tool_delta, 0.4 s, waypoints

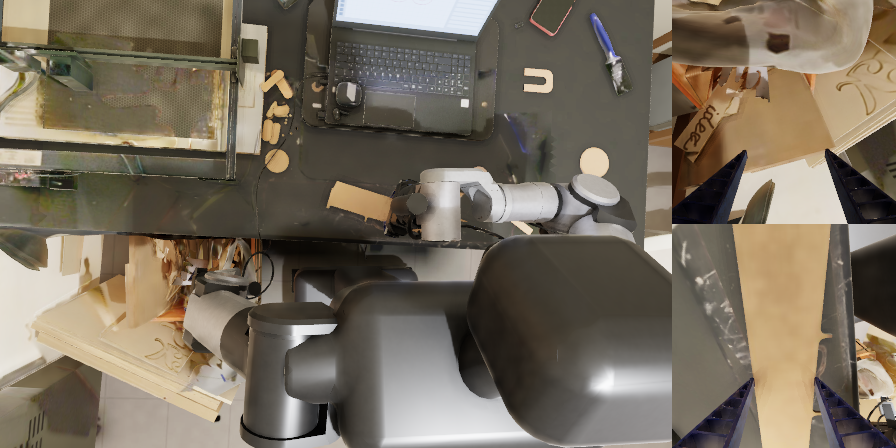R 215 954 41, -1 100 0, -29 -1 -96, 60. L -321 1230 -196, -51 85 -15, -7 -22 -97, 79. Camera 992, 9 100 1, 100 -9 0

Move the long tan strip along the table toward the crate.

R493500512501500499459 L500500500500500500501
